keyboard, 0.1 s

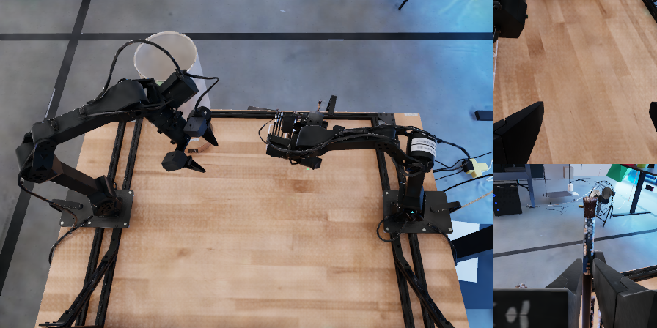R 212 843 563, 31 27 91, 95 -4 -31, 6. L -100 738 370, 61 73 -30, -33 -11 -94, 79. Camera 1029, 0 90 43, 100 0 0

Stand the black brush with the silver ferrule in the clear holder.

R> a1 f15 s3 x2
